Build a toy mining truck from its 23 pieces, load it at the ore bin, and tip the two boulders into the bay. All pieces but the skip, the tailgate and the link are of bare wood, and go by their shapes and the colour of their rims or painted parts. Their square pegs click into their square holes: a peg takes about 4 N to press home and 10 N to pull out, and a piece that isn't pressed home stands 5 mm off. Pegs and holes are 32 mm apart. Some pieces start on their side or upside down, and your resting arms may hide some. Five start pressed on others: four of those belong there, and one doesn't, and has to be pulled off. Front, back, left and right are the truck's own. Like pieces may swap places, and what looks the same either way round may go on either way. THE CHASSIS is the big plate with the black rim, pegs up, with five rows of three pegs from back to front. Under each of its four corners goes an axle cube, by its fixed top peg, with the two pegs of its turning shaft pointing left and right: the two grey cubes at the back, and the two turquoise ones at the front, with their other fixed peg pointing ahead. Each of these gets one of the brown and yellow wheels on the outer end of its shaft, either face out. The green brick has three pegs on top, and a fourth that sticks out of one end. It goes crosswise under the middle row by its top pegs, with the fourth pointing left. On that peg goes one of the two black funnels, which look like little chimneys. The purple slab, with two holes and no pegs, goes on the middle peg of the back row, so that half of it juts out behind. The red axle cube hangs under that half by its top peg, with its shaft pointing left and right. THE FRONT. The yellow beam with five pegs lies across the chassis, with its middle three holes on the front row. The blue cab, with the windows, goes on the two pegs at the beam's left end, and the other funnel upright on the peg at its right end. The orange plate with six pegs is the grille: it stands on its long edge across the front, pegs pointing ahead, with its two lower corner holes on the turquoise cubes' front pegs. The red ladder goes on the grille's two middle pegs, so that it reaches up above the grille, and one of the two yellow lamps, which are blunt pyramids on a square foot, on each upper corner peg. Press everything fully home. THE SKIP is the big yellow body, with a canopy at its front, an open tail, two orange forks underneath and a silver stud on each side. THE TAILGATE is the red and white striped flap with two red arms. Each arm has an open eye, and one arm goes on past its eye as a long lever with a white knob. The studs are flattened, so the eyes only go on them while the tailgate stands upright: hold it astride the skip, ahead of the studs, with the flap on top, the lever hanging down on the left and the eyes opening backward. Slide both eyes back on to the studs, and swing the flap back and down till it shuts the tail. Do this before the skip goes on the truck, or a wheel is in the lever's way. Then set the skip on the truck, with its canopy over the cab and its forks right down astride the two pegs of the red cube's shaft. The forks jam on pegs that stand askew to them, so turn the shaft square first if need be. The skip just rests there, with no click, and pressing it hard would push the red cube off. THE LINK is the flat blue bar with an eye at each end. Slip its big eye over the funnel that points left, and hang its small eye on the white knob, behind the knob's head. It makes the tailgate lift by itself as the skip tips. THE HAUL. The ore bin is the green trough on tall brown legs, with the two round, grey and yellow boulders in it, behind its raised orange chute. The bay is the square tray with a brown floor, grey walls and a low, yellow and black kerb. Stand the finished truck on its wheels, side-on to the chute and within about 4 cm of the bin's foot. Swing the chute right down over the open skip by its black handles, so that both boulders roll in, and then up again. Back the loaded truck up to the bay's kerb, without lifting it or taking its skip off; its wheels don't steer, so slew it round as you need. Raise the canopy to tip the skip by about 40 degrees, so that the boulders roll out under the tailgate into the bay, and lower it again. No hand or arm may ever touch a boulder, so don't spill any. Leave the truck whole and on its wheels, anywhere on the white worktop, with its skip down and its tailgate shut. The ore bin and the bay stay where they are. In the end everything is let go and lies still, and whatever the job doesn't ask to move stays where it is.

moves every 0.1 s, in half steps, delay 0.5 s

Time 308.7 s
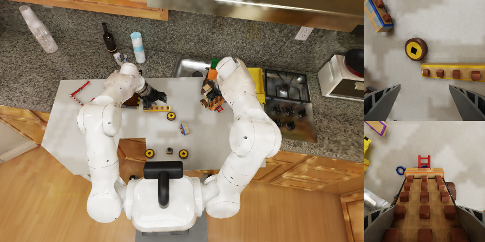C561 R547716412502594534420522444078e551628309 L475743414540591514409538515066e436646332

L528512507500492509500e501522516
L522510500497492510500e501524516
L521508497496492509500e502524514
L519506494496492509500e502522514
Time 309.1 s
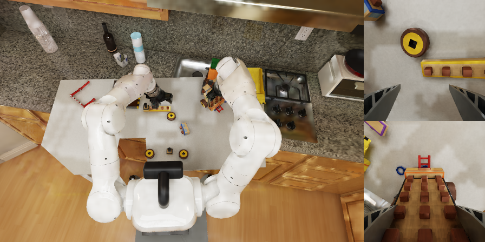C561 R547716412502594534420522444078e551628309 L480749418530594517405528513066e437651335

L514504489496492509500e501522512
L512502484494494508500e501520512
L509500482492494507500e501520512
L507500481490492506500e501520512
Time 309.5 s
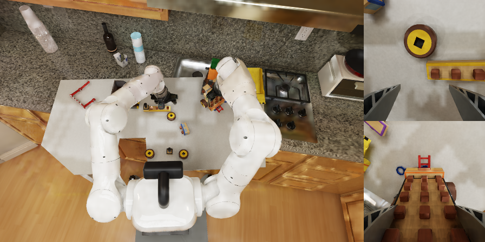C561 R547716412502594534420522444078e551628309 L485752418520596517402519508066e437655338

L505498480490492506500e502520510
L502498479492494507500e500518509
L502496479492496507500e501514507
L500496478491496505500e501514507
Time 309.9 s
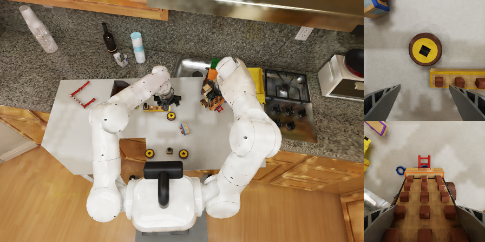C561 R547716412502594534420522444078e551628309 L487753415512598514401512502066e437659340

L500496482491496505500e499514506
L500496482491498505500e500512504
L500496487494498504500e500508504
L500496487e497504501
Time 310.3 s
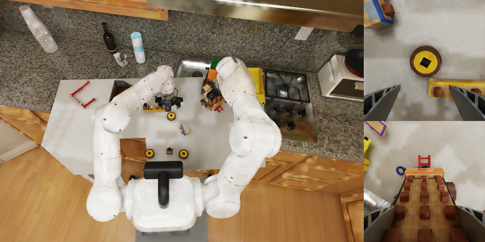C561 R547716412502594534420522444078e551628309 L487753411505600508400505497066e438662342

L501498489497498501500e497504501
L496498494e499504502
Le502504501
hold
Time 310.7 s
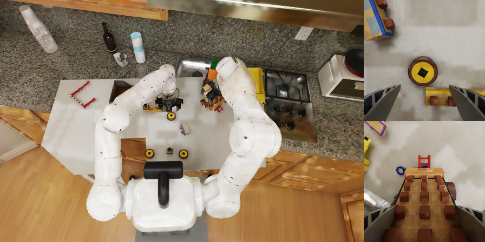C561 R547716412502594534420522444078e551628309 L486752407501600502400501496066e438665343

hold
hold
hold
hold
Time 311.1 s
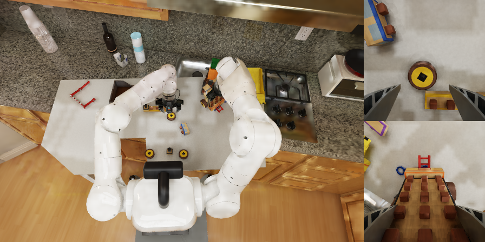C561 R547716412502594534420522444078e551628309 L486752405500600501400500495066e438665343

L500500500500500500510
L500500500500500500510
L500500500500500500506
hold
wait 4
